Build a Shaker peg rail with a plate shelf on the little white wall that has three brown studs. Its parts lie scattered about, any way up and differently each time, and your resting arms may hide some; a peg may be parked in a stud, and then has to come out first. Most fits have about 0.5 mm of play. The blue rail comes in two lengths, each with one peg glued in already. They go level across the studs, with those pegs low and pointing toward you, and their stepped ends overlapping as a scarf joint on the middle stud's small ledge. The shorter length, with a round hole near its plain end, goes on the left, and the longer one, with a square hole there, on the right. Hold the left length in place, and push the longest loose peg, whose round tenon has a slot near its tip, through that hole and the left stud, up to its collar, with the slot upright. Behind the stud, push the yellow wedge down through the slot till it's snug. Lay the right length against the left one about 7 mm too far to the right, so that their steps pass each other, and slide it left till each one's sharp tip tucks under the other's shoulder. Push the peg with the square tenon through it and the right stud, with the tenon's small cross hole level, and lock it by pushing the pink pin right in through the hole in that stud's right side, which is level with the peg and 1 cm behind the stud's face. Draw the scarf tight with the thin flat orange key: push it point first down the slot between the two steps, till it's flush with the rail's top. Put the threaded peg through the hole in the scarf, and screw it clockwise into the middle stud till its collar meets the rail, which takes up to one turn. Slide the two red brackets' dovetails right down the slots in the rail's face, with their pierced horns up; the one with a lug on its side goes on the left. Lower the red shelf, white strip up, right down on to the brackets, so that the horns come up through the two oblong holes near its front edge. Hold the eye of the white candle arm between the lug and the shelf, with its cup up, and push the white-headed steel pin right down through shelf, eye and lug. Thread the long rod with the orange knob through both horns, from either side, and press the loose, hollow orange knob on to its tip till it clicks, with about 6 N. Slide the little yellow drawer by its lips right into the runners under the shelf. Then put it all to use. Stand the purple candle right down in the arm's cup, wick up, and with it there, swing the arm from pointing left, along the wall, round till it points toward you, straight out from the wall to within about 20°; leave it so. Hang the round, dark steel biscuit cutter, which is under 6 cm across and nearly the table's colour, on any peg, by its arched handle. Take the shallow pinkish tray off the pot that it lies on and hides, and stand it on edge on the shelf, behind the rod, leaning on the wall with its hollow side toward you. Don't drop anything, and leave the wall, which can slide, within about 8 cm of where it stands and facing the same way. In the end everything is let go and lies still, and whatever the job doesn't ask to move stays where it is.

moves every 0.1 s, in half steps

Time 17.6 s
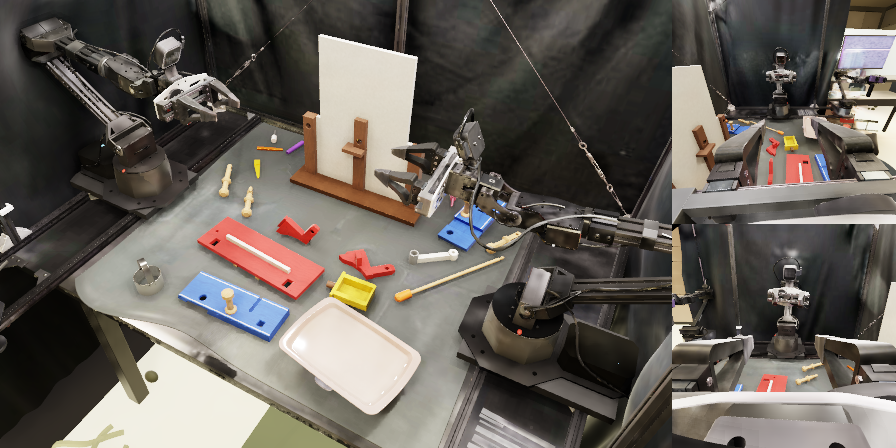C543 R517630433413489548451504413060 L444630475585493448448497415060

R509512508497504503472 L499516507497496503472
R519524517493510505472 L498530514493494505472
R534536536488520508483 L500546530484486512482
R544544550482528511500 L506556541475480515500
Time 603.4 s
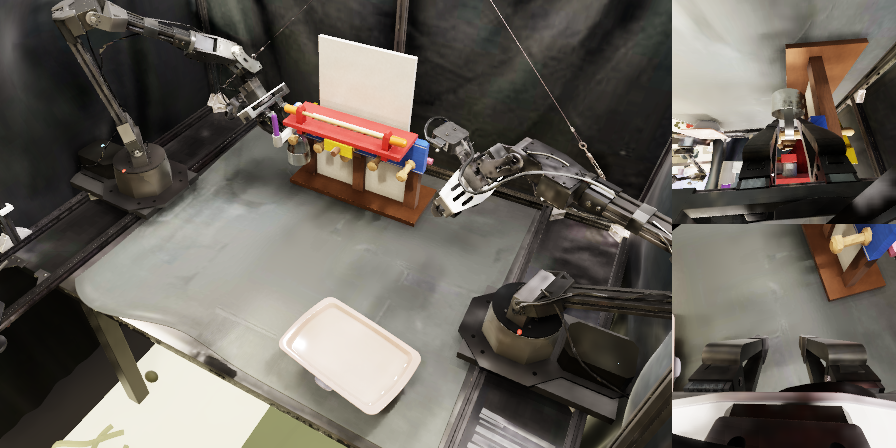C543 R546663437460580544429504429029 L468676520554578470552497585022

L499494501
L495488506
L490482508
L489478509
L482464514
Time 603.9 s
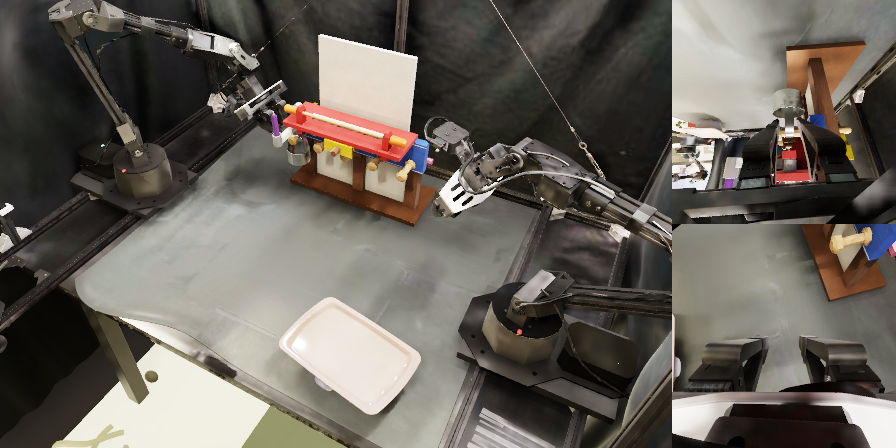C543 R546663437460580544429504429029 L466675521554578469552497585022

L477454517
L476456503498500496500
L479464487497500492500
L473480452492504488500
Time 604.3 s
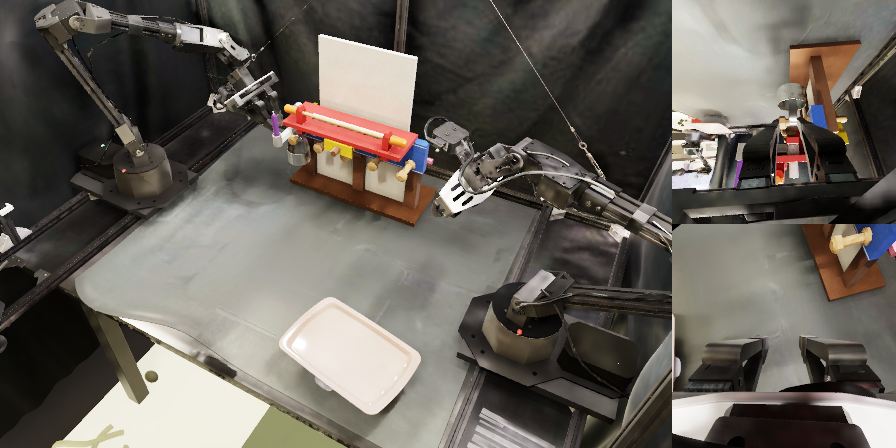C543 R546663437460580544429504429029 L462669521555578469553497585022

L465494425488508484500
L455504392485516475500
L447508371483522471500
L450512361487530467500
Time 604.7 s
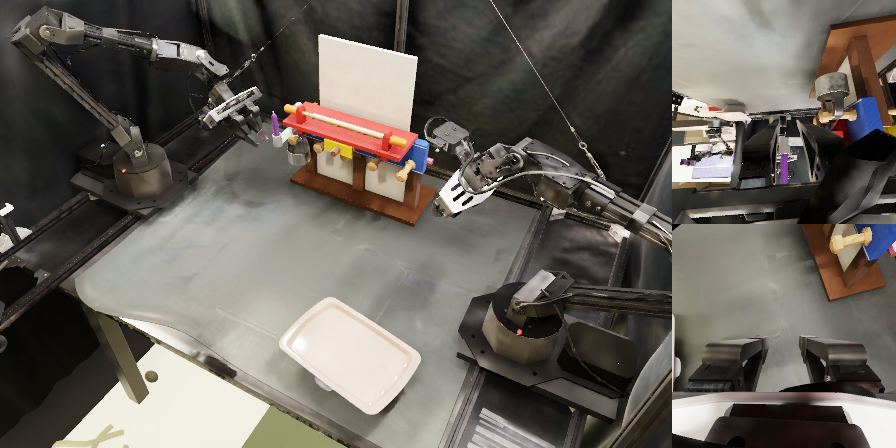C543 R546663437460580544429504429029 L452670502562565456561496579022

L455516362491538465500
L476522365501546466500
L495526371507550466500
L515540379521546468500
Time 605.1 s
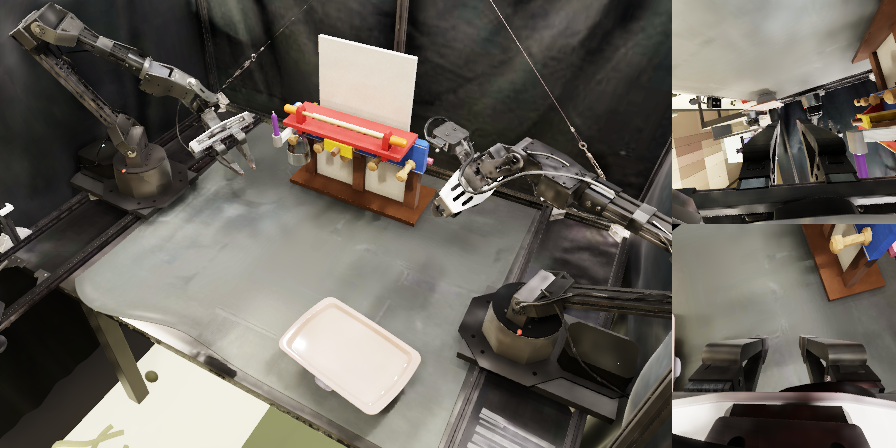C543 R546663437460580544429504429029 L449674480560553439579476557022

L528554388532540470500
L540554393541536470500
L550544397545534468500
L562524392539536465500
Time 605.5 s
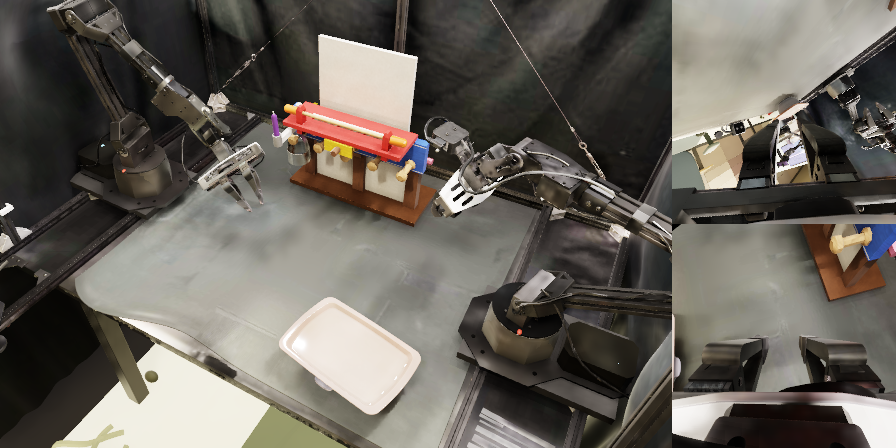C543 R546663437460580544429504429029 L456684462555557439582448526022

L565514386534540466500
L569502382524544465500
L570496377519546464500
L568492373514548461500
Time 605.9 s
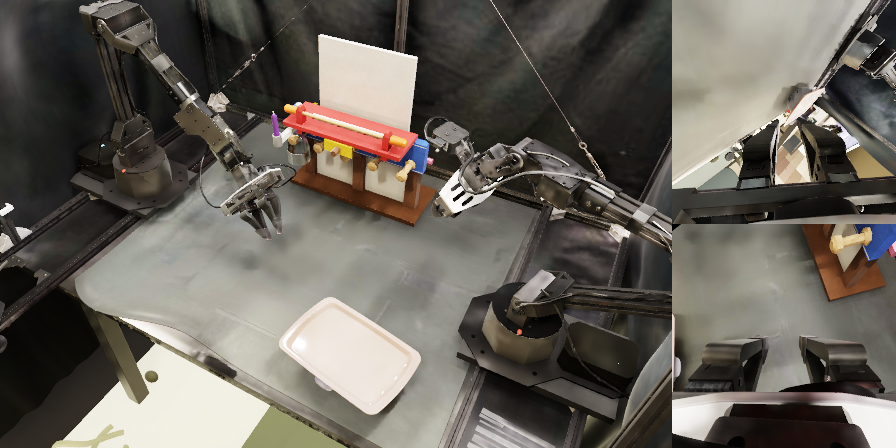C543 R546663437460580544429504429029 L468686443551556434571430495022

L565490368511550458500
L557494374506548460500
L552498380504546460500
L541502397502540464500
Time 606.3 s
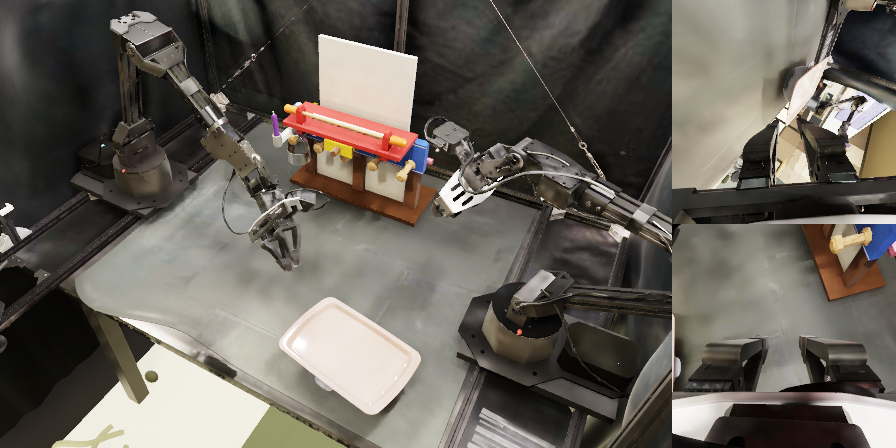C543 R546663437460580544429504429029 L479688423543550424550417474022

L534500409500536467500
L525500428499526477500
L521500438498516485500
L514500451498508490500
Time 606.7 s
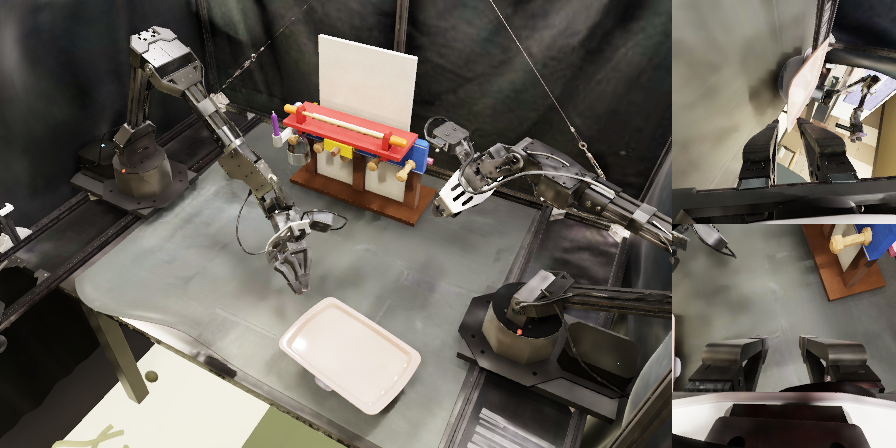C543 R546663437460580544429504429029 L483693413537547420538413467022

L509500460498506493500
L504492471498504493500
L503484481498504493500
L503476484498502493500
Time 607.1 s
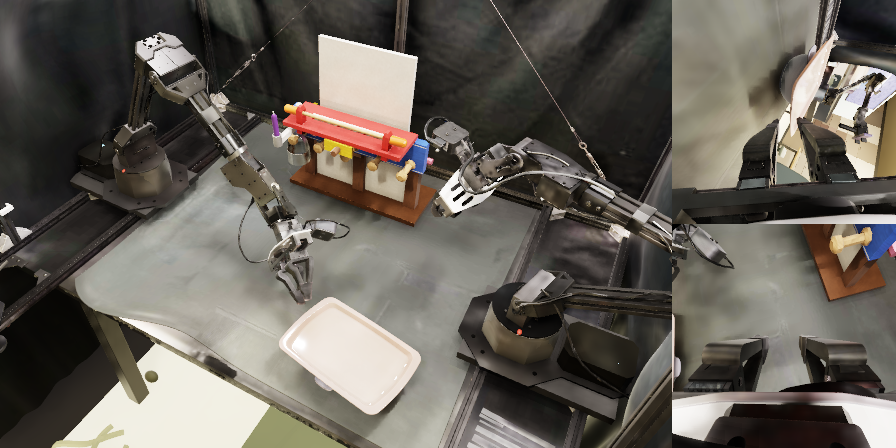C543 R546663437460580544429504429029 L484695411537547420537413467022

L501478484497502494500
L501476484497502494500
L499476486497504494500
L499480489498504496500
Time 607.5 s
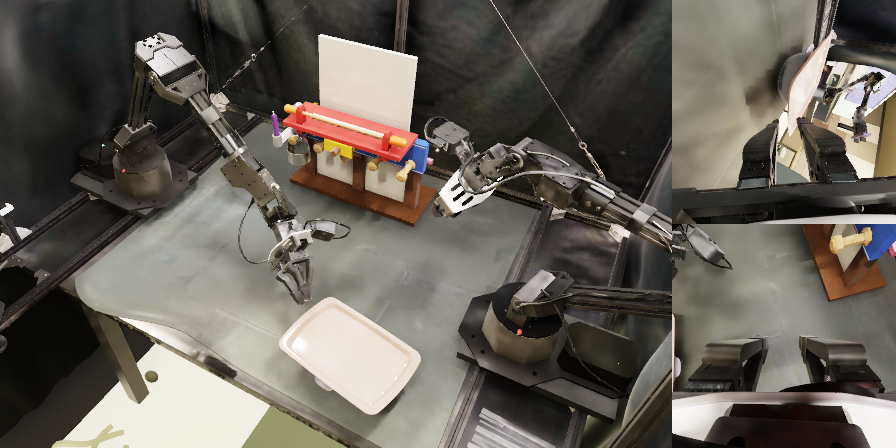C543 R546663437460580544429504429029 L484694410537546419536413467022

L501482493
L501486496
L501490499
L500490500
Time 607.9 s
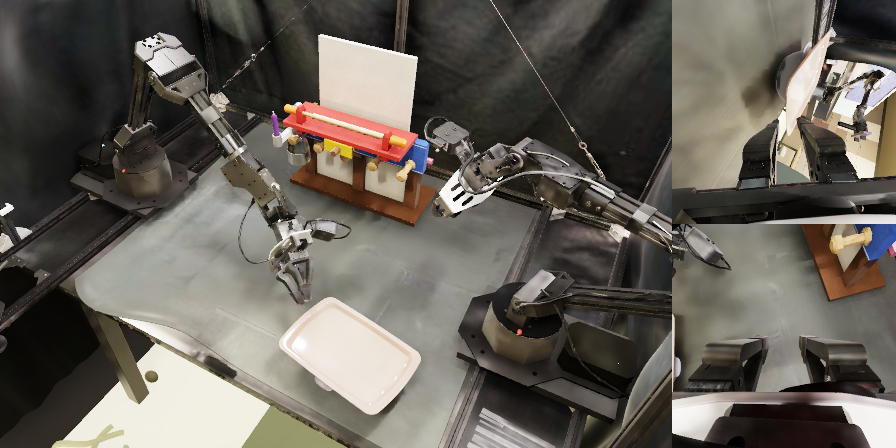C543 R546663437460580544429504429029 L484693409536546419535413467022

L500490500
L500494500
hold
hold
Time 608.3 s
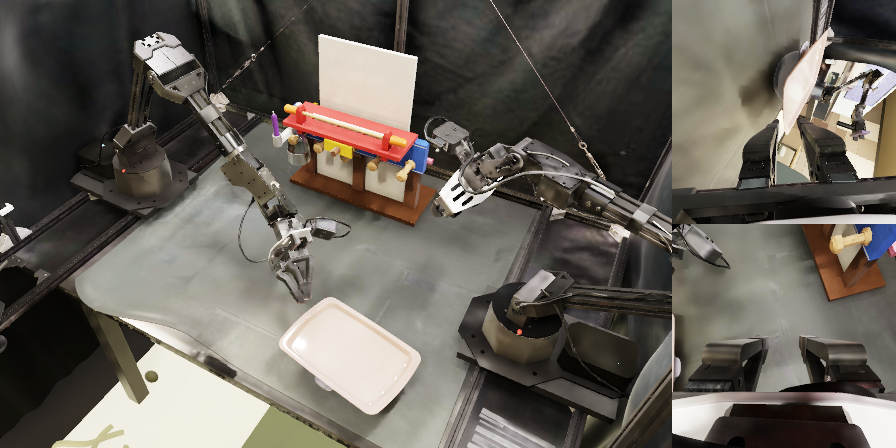C543 R546663437460580544429504429029 L484692409536545419535412467022

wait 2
L503504494500500500510
L504506490501500499510
L504506490501500499506
L504514490
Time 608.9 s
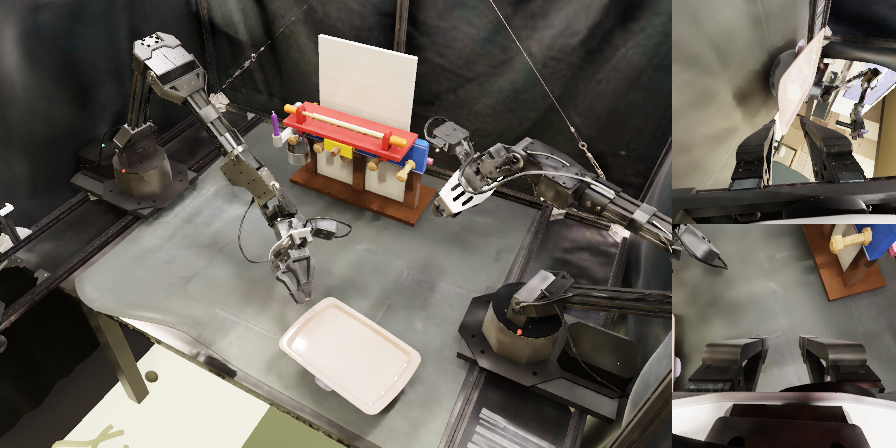C543 R546663437460580544429504429029 L485691407537544418534412467031

L507520490
L505524491
L504528490
L505526488
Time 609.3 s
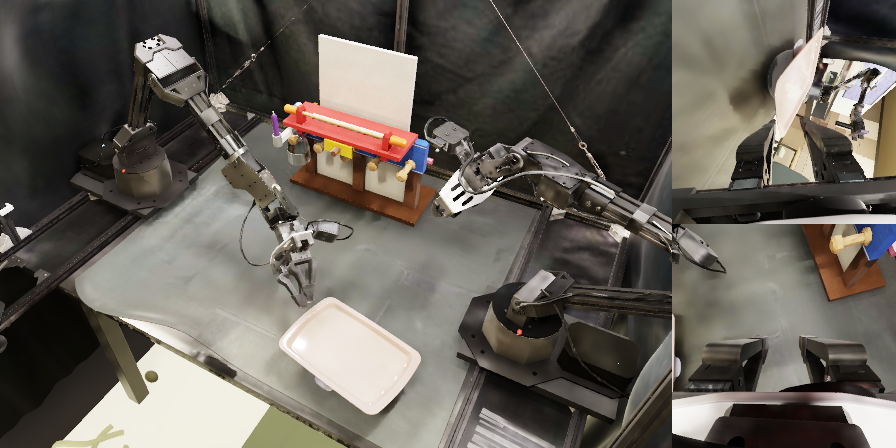C543 R546663437460580544429504429029 L486691406537544418533412467031

L505526491
L505524491
L505526488
L505526488
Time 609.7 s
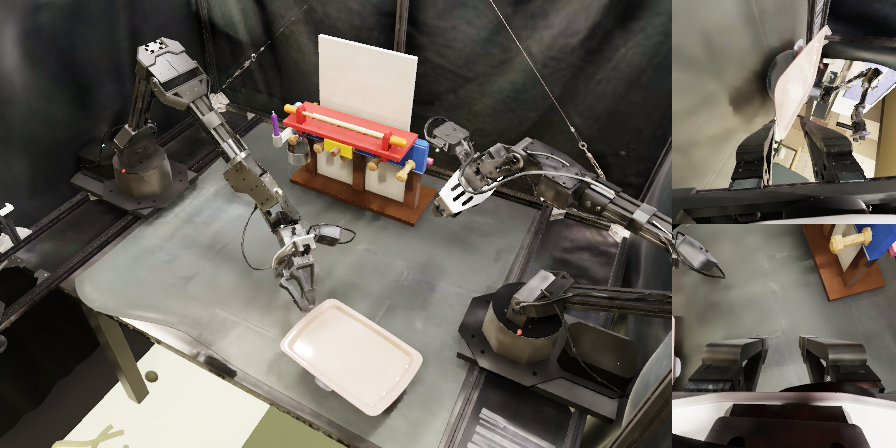C543 R546663437460580544429504429029 L487692404537544418533411467031

L504526487
L507528490
L505528491
L504524493
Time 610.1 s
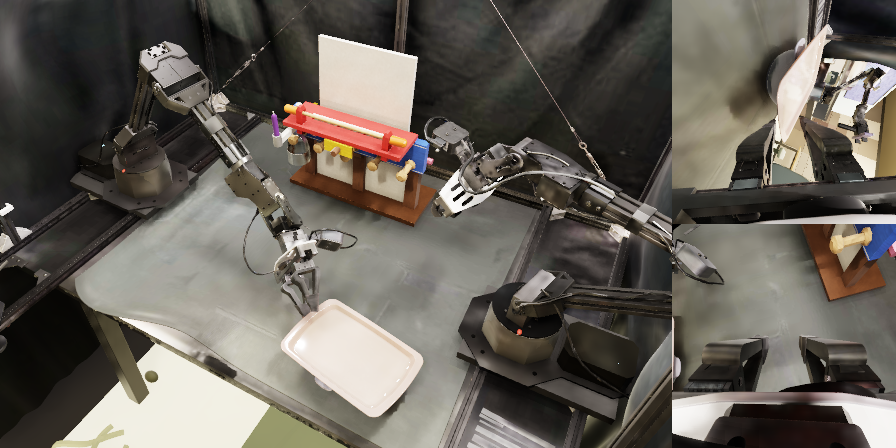C543 R546663437460580544429504429029 L487694402537544418533412467031

L501522496
L501522496
L501522499
L503522500
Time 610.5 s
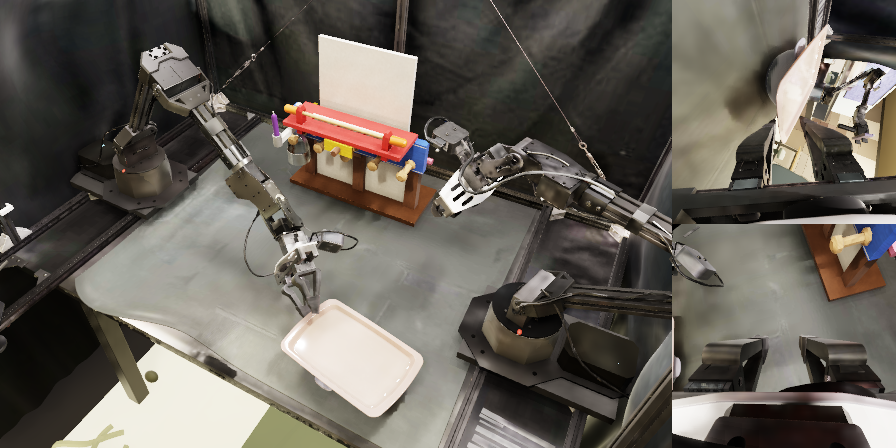C543 R546663437460580544429504429029 L488694401537544418533412467031

L501520501
L500518500
L500518500
L500518500
L500514500
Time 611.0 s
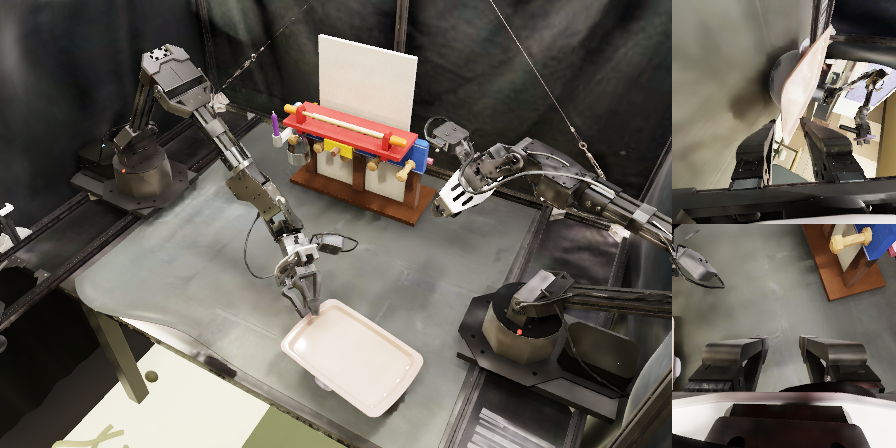C543 R546663437460580544429504429029 L488696401537545419534412467031

L501510501
L500506500
hold
hold
hold
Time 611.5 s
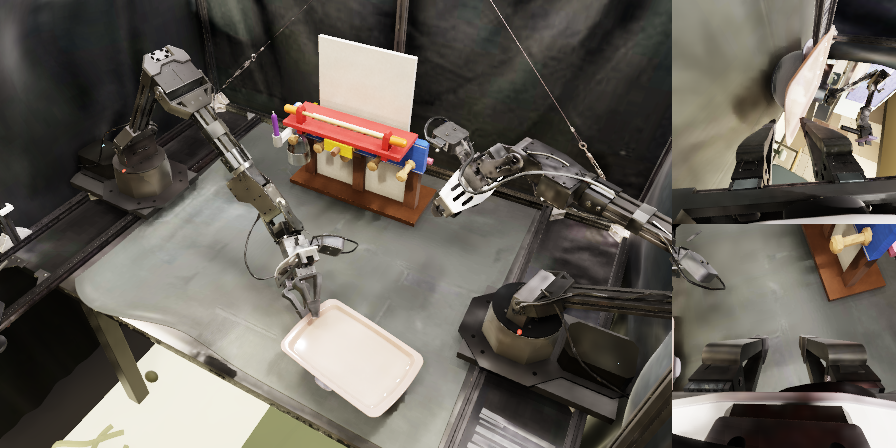C543 R546663437460580544429504429029 L488697401537545419534412466031

L500500500500500500469
L501500501500500500469
L500500500500500500482
L500500500501500501495
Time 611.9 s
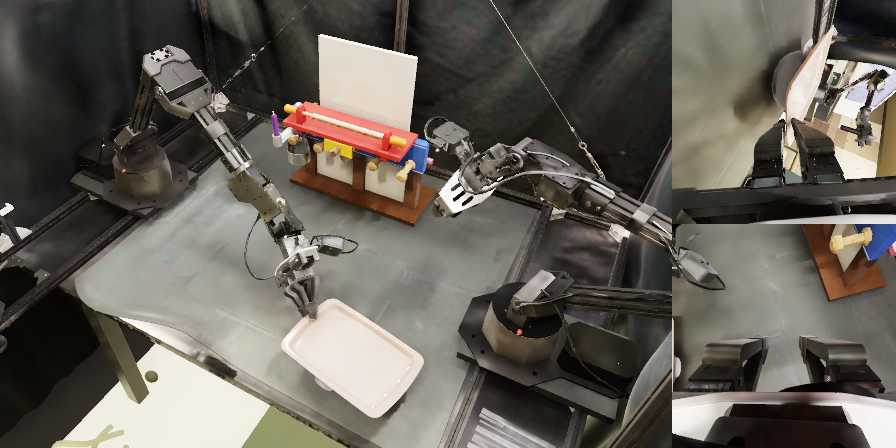C543 R546663437460580544429504429029 L488696401537545419534412467006

L500500500501500501495
L501500501500500500495
hold
hold
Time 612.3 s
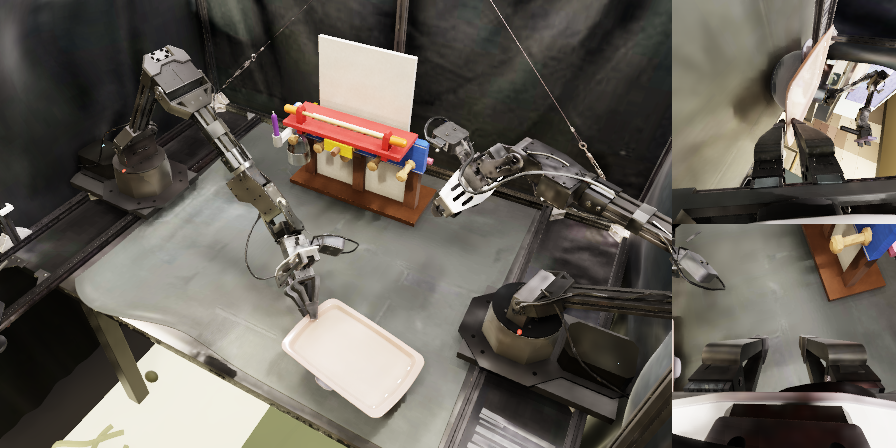C543 R546663437460580544429504429029 L488696401537545419535412467006

hold
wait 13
L499494501
L499484501
L499468501
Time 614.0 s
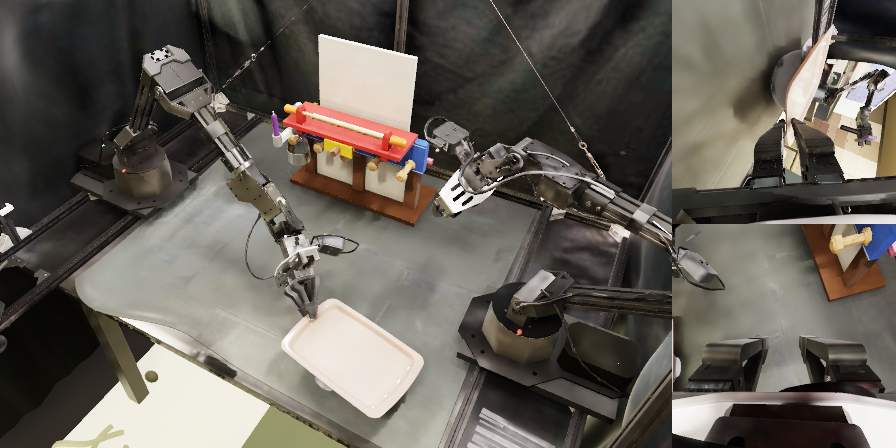C543 R546663437460580544429504429029 L488696401536546419535413466006

L499456501
L501448501
L504442498
L506450497
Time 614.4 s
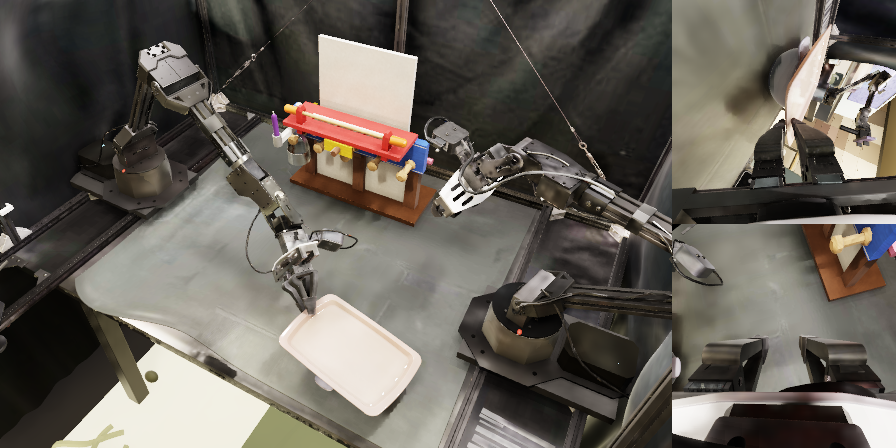C543 R546663437460580544429504429029 L487693402535548420537414465006

L506456497497500494495
L507460495497500494495
L507462495497498494495
L510460495495498493495
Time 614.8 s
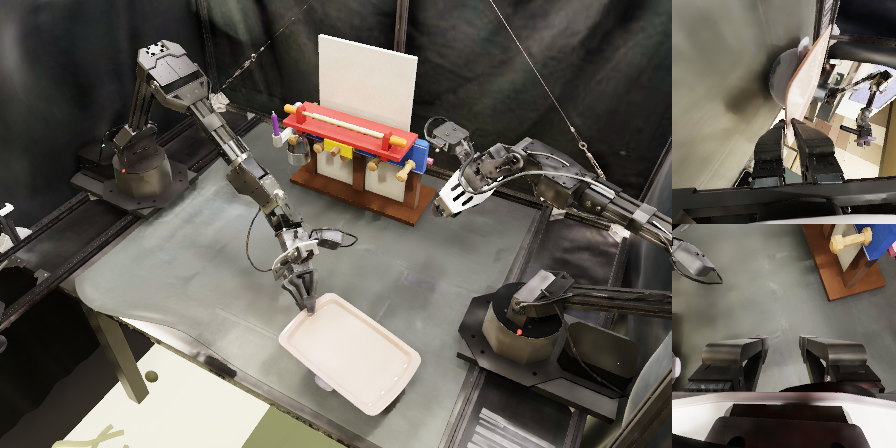C543 R546663437460580544429504429029 L487693402535548420537414464006

L508460494494498495495
L505468494497500494495
L503478494
L501488496
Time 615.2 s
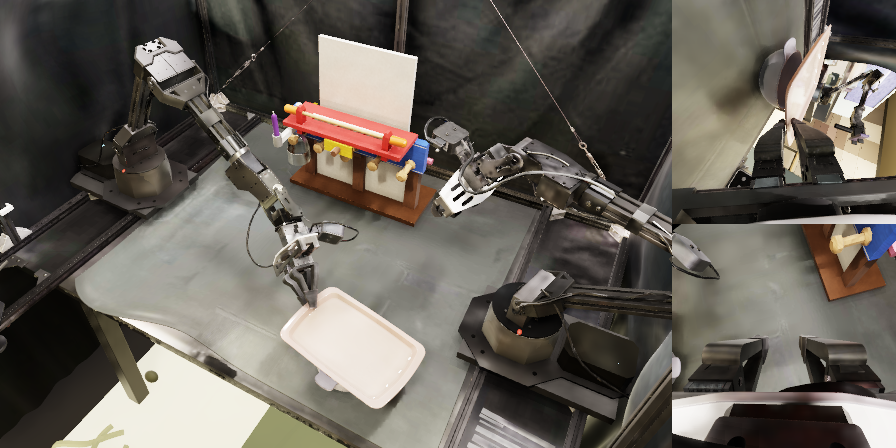C543 R546663437460580544429504429029 L488689402537546419535413466006

L500494497
hold
hold
hold
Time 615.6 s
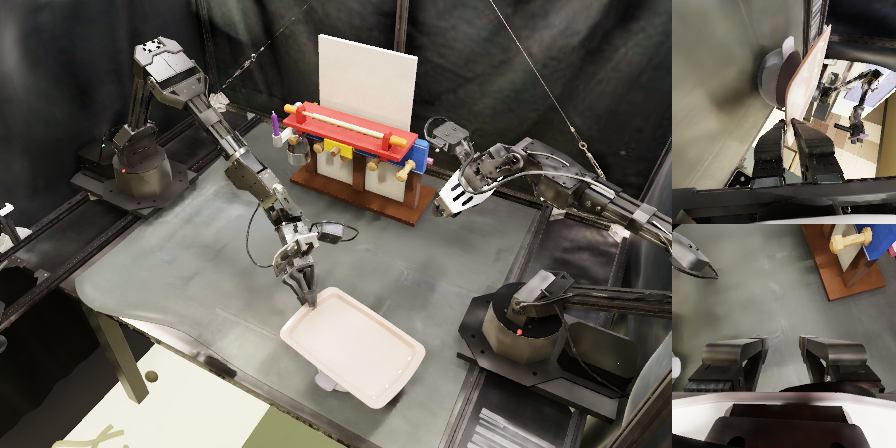C543 R546663437460580544429504429029 L488688401537546419535413466006

hold
L502492510500500497495
L505482518500502494495
L505460534501504490495
L504448549504506487495
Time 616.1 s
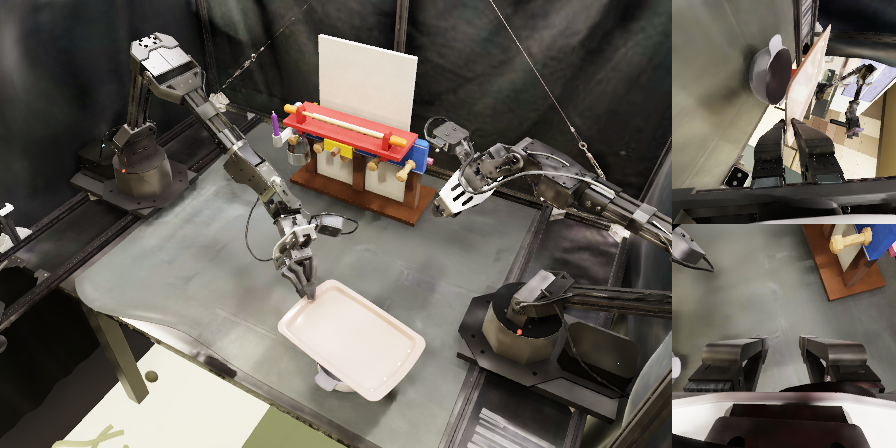C543 R546663437460580544429504429029 L488682403537544418530411466006

L509426573506504478495
L509412586507506474495
L506404597513506468495
L505406605515506465495
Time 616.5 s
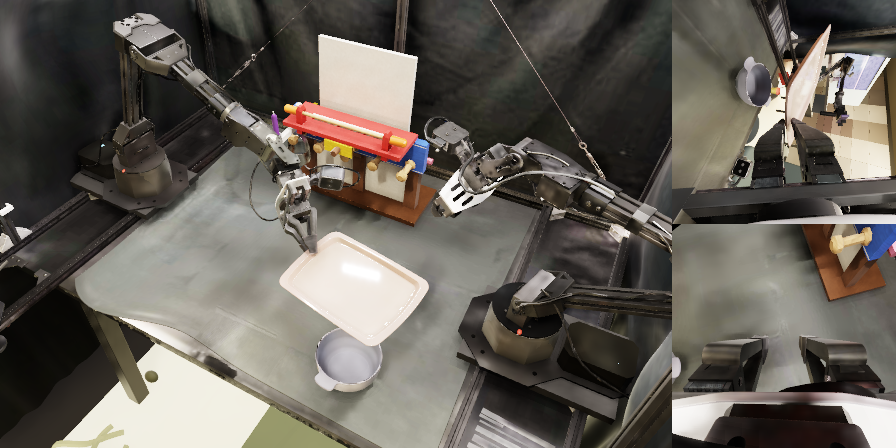C543 R546663437460580544429504429029 L489663416541540418512408461006

L506412613518504465495
L506418619522502463495
L508428626528498463495
L508434631531496463495
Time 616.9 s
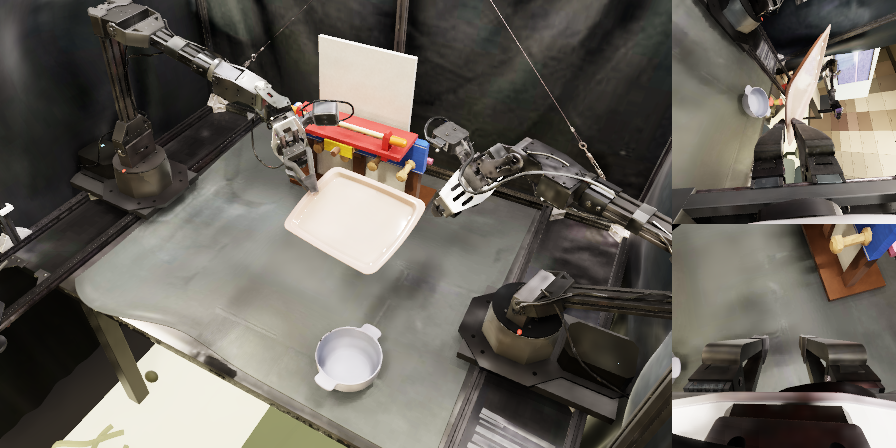C543 R546663437460580544429504429029 L489644435550538422489414451006

L507444633534494466495
L506450637535490467495
L503458640538488470495
L502462642540486471495
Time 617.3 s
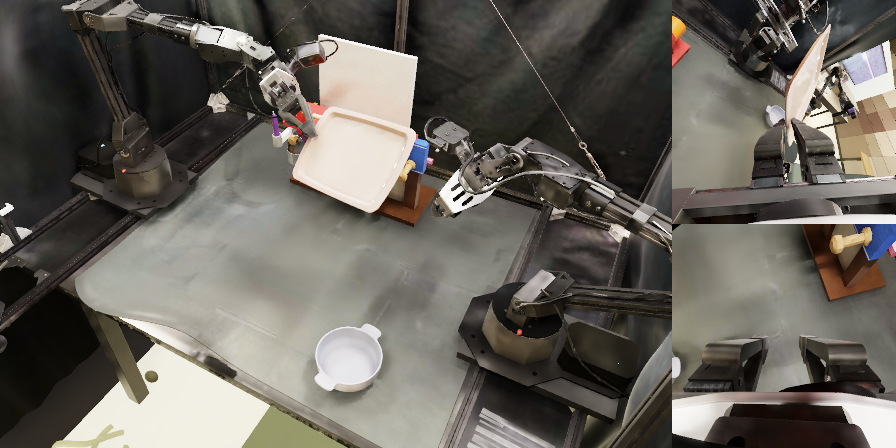C543 R546663437460580544429504429029 L489631454561539431475427436006

L498468643540482474495
L493472645540480477495
L492476649540476480495
L492482649540474482495
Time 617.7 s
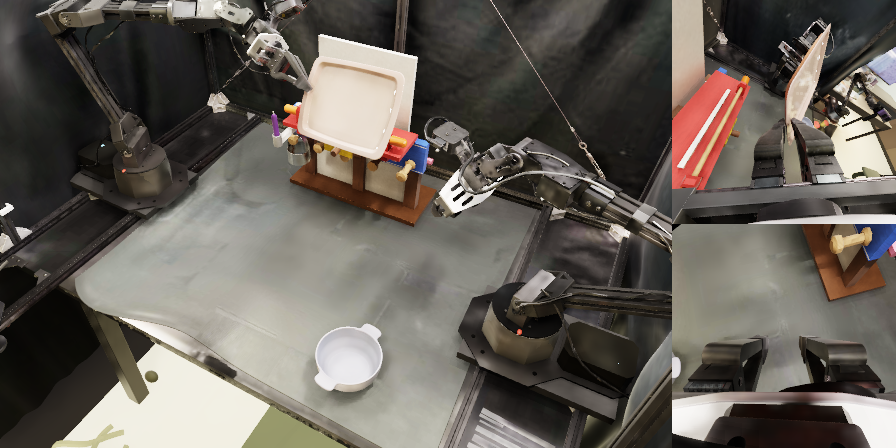C543 R546663437460580544429504429029 L485619481577540450471452417006

L496488650540470488495
L499492650539470492495
L509500640531470498495
L520504634526470502495
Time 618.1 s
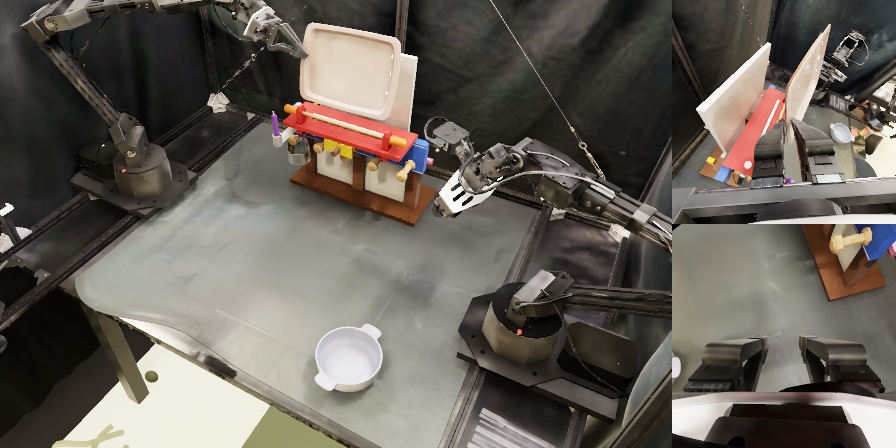C543 R546663437460580544429504429029 L483614504586543473484472405006

L527512610520476505495
L532518596516480506495
L532538566509486508495
L529552545503492508495
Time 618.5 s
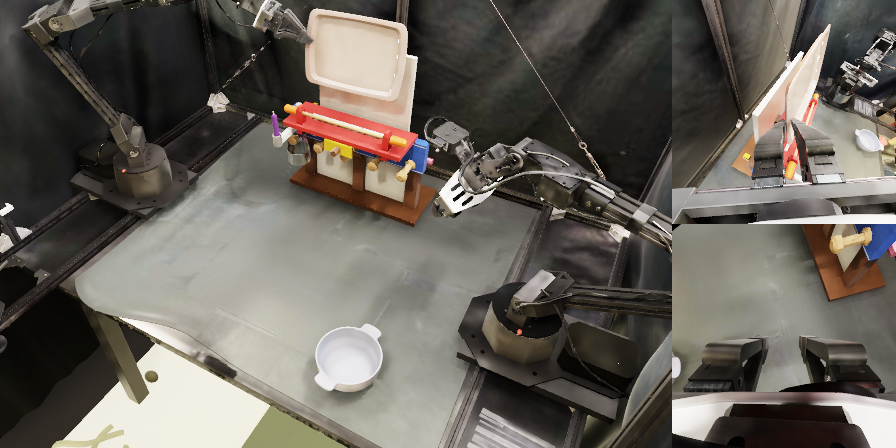C543 R546663437460580544429504429029 L485613517589544485493481402006

L524558527502494507495
L521566519499496507495
L519558515499496507495
L518546513498496509495
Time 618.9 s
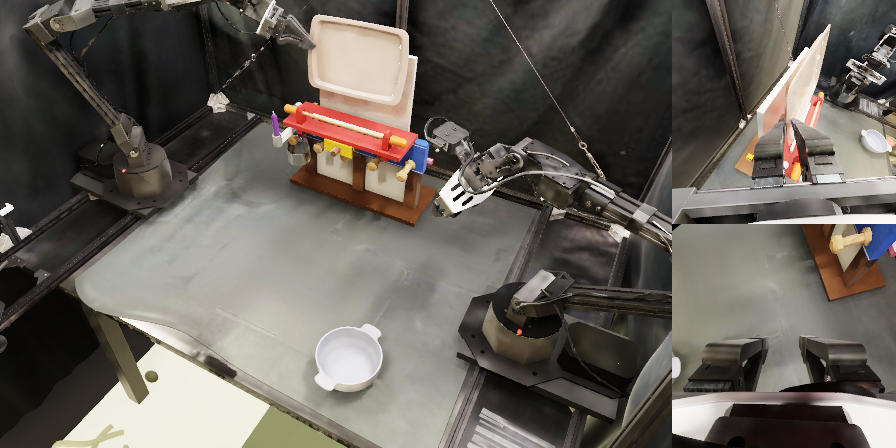C543 R546663437460580544429504429029 L485616518589544486494482402006

L516540512498498509495
L516540512498498509495
L516540512498498509495
L515540513498496509495
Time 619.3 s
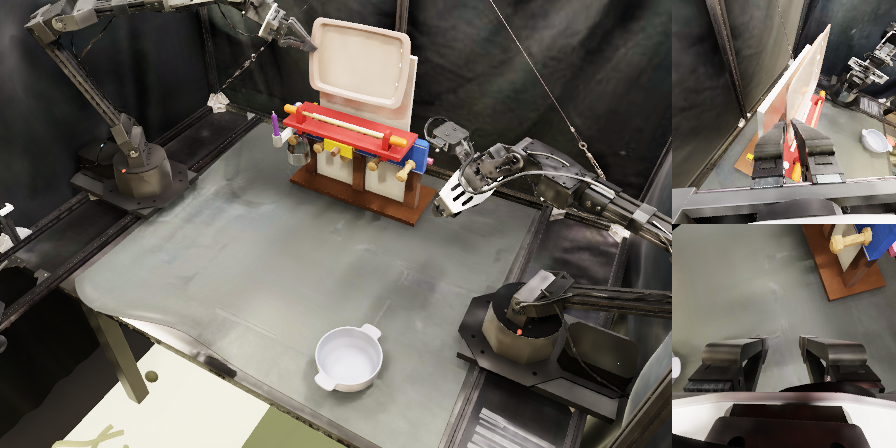C543 R546663437460580544429504429029 L486619519588545486494482402006

L510528509499498507495
L506516508
L503508506
hold
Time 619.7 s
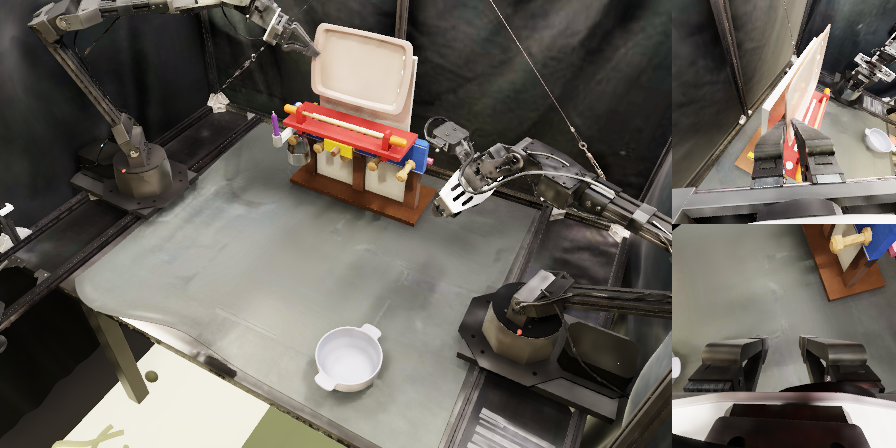C543 R546663437460580544429504429029 L488621520587547487496481402006

hold
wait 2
L499506499
L499510499
L499512499501502499495
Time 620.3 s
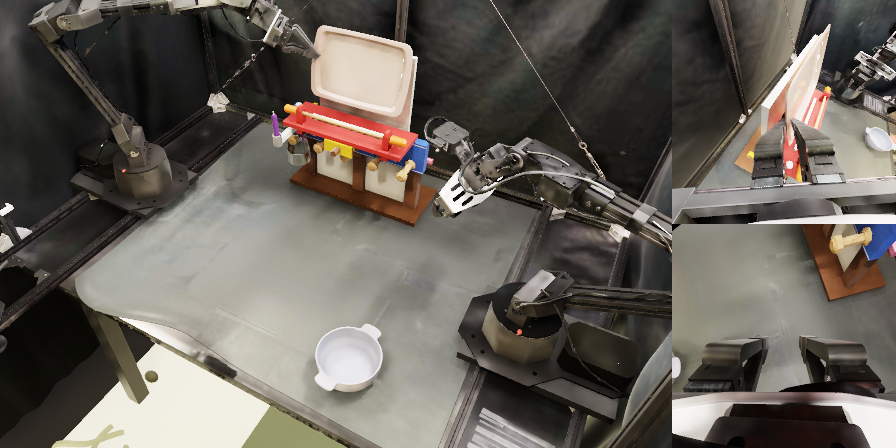C543 R546663437460580544429504429029 L488623520587548487495481402006

L499514499
L497514500
L497512500
L497512500
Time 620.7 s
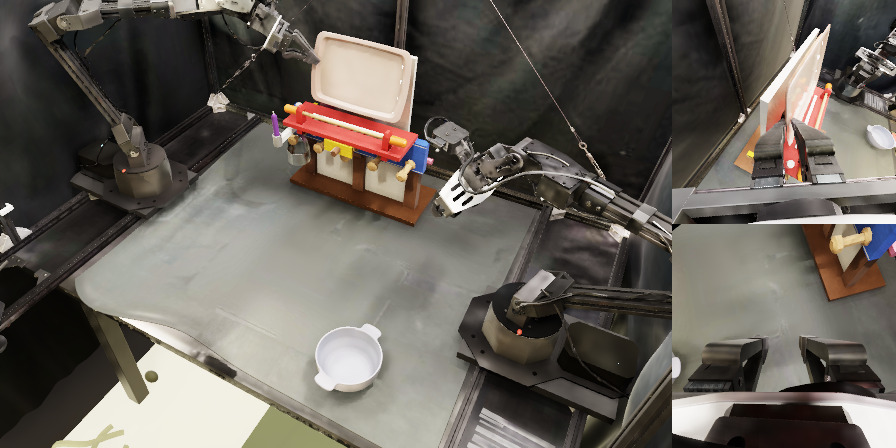C543 R546663437460580544429504429029 L488626520587548486494482402006

L496512502501502499495
L496510499
L496510502
L497510500500500497495
